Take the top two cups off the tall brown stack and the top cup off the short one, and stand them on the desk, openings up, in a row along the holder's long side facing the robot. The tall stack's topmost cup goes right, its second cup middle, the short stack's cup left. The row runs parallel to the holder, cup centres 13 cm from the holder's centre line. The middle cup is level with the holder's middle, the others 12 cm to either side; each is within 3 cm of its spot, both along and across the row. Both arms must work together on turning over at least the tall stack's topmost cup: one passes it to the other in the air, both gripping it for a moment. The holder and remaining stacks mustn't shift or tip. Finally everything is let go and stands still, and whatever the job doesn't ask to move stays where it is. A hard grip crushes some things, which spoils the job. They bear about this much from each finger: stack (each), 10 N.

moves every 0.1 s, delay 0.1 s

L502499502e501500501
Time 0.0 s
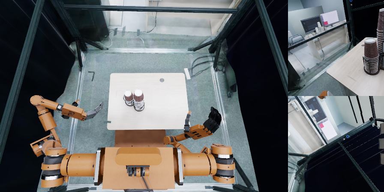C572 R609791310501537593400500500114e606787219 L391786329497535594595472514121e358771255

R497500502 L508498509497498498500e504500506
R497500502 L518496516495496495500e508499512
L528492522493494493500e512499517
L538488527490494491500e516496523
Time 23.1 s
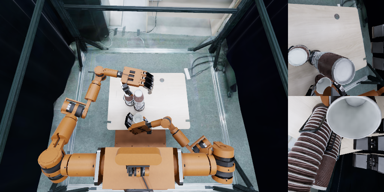C572 R497841309511543590592529474055e599787240 L492769347485598491580517558097e409742299

R501509503 L499512500500500500495
R501510501 L499513500500500500495
R501508500 L500512500
R500506500 L500512500
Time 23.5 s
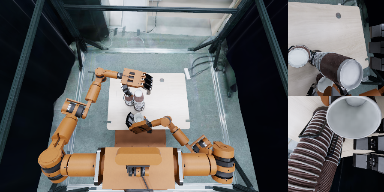C572 R499845311512543589592528474055e599787241 L491774347485598491580517558092e409743299

R500503500500500500520 L500512500
R501500500500500500520 L500512500
R503499501500500500525 L500512500500500500495
R504498501500500500519 L499512500500500500495
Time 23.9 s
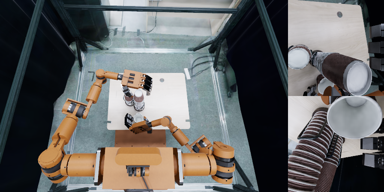C572 R499846311511543590592529474082e599787241 L491780347485599491580517558087e410743298

R503494496500500500505 L502507499500500500490
R501491492 L505502499499500500488
R501491491 L505501499500500500493
R501491491 L504500499500501500491
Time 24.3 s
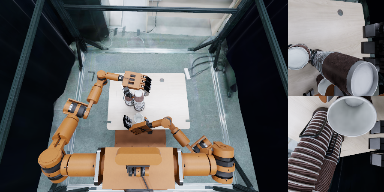C572 R499843308511543590592529475094e600787239 L492783346485598490580518558068e411742298

R501491490 L502500500500500500491
R500490490 L500500500500500500489
R501490491
R501490491
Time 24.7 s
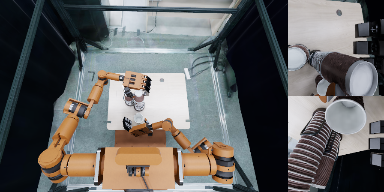C572 R499839304511543590592529475094e601787236 L493782346486598490580517557052e412742299

R501491491 L500495500
R500491490 L500489500
R500490491 L500487500
R501490491 L500487500
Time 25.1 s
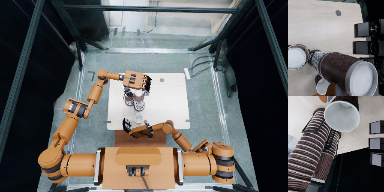C572 R499835300511543590592529475094e603788233 L494779346486598491580517557051e412742299

R501491491500500500510 L500487500
R501491490500500500510 L500486501
R500495495 L500487500
R500499499 L500487500
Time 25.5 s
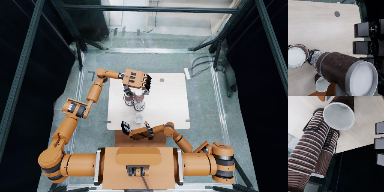C572 R500831296511543590592529475104e603788230 L494774346485598490580517557051e411742299

L500487500
L500487500
L500487500
L500486501
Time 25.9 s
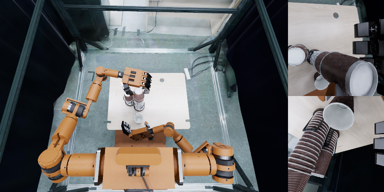C572 R500831296511543590592529475104e603788230 L494769346485598490580517557051e410742299

L500486501
L500487500
L500487500
L500487500
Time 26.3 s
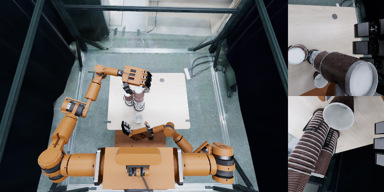C572 R500831296511543590592529475104e603788230 L494763346485598490580518557051e409740300

L500486500
L499486500
L498487499502501499500e504499500
L498488497503502498500e504500500
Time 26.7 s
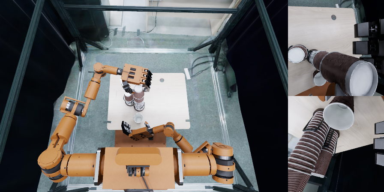C572 R500831296511543590592529475104e603788230 L493757346486599491580517557051e409739301

L497489495503503498500
L497489494504504498500
L496490493505505497500
L495491492506506496500
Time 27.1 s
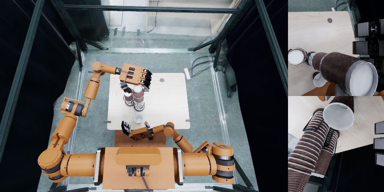C572 R500831296511543590592529475104e603788230 L493752344488599496583512555051e409739301

L495491491506506496500
L495491491506506496500
L495492491506506496500
L495492491506505496500
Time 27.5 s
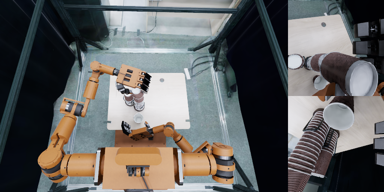C572 R500831296511543590592529475104e603788230 L490748340494600507588501547051e408740300

L495491491506505495500
L495491491506506495500
L495492491506506496500
L495492491506506496500
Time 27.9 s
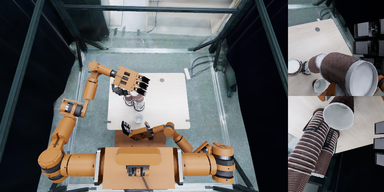C572 R500831296511543590592529475104e603788230 L488744336502599517592491539051e407741300

L495491491506506496500
L495491491506506496500
L495492491506506496500
L495491491506506496500
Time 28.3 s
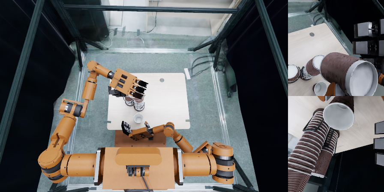C572 R500831296511543590592529475104e603788230 L486740332510596525594483530051e407741300

L495491491506506496500
L494492491506506496500
L494492491506505496500
L495492492506505496500e505502499
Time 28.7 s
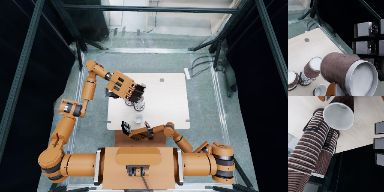C572 R500831296511543590592529475104e603788230 L484737328518593533595475520051e406741300

L498495495504504497500e506500500
L498495495503503498500
L497494494504504497500
L497495495504504497500
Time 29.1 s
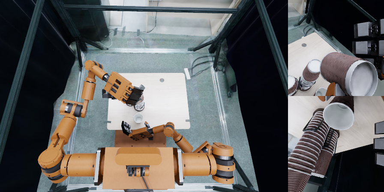C572 R500831296511543590592529475104e603788230 L482734326524590538595470513051e407742300

R500496500 L496494493505504497500
R500493500 L495492492506505496500
R500492500 L495491491506506496500
R500491500 L495491491506506496500
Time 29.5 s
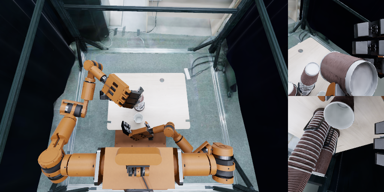C572 R500829296511543589592529475104e603788230 L481732323531585542593465503051e407741300

R500491500 L495491491506506496500
R500492501 L495491491506506496500
R500495500 L497494495504504497500
L499499499
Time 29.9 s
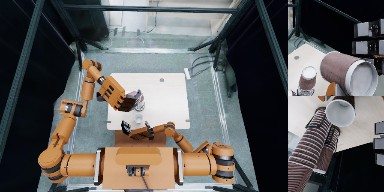C572 R500826296511543589592529475104e603788230 L479728319539580546591460493051e407741300

hold
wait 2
R500500500499500501500e501500500
R500500498497501503500e503500499
R501499494494502505500e505500496
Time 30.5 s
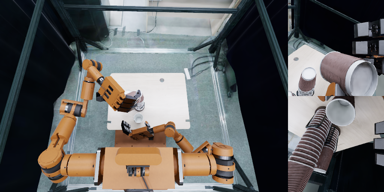C572 R500825296511544589592529474104e604788230 L478728319540579547591459492051e407741300

R502498492490503507500e506500495
R502495492488504510500e508499493
R503491492487505513500e511499491
R505488493485507514500e512498490
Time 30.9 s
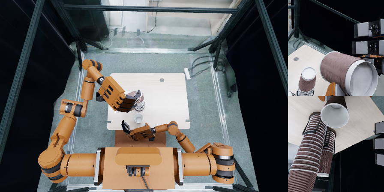C572 R500824293509558581587536465104e606787228 L478728319540579547591459492051e407741300

R507484496483508516500e513498489
R510479499483509517500e514497488
R514475503483510518500e516497488
R516471507484510519500e516496488
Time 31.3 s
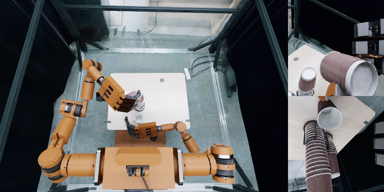C572 R504816291502577564572544446104e612786223 L478728319540579547591459492051e407741300

R520468512485511519500e515496488
R525466516485511519500e516495488
R528465518486511519500e516495488
R531465520488511518500e515494488
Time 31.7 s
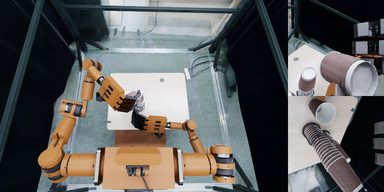C572 R511804296489587548552546428104e618785219 L478728319540579547591459492051e407741300

R533466521490511517500e514494489
R534468521491511516500e514494490
R533471519492509515500e512494492
R531474517493508513500e510495493
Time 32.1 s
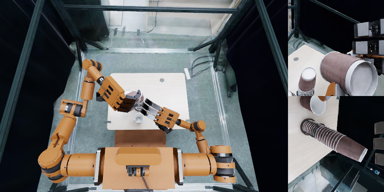C572 R526788306471589535525543413104e625782214 L478728319540579547591459492051e407741300

R526479514495506510500e508496495
R519485510497504507500e506497497
R511491506498503504500e504498498
R505497503e501499499
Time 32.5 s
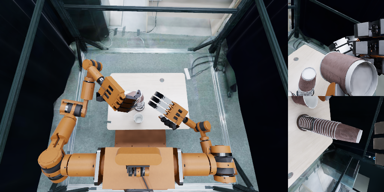C572 R536780312463587533512539409104e628781212 L478728319540579547591459492051e407741300

R502499501
hold
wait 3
R499498501500500501500e500501502
R494491502499499505500e498502504
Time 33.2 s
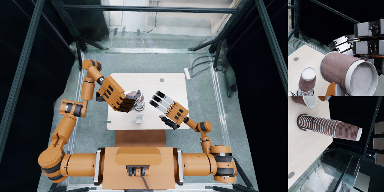C572 R537780312463587532511539408104e628781212 L478728319540579547591459492051e407741300

R489482503497499509500e496503507
R485475504494499513500e495504509
R481468505492498517500e493505513
R480463506491496520500e491506516
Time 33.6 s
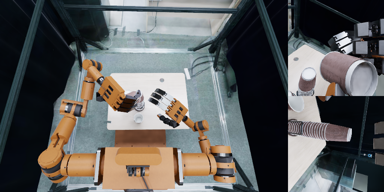C572 R532771313449582526507534406104e626782215 L478728319540579547591459492051e407741300

R479461507489495521500e489506518
R480462507487495521500e490506519
R480463507486493522500e490505520
R481466509485492521500e489505523
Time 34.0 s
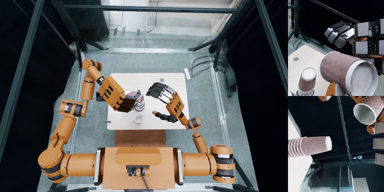C572 R523755316425565508505519402104e622784222 L478728319540579547591459492051e407741300

R481470509483491519500e489504522
R481474509483490518500e489503521
R481480508483490516500e490502522
R482484507484490514500e491501520
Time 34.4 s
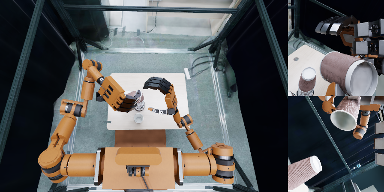C572 R515744319410541484516497401104e617786231 L478728319540579547591459492051e407741300

R482487506485490512500e491501519
R484491505488491509500e493500516
R487494504490493507500e494500513
R490496503492494505500e496500510
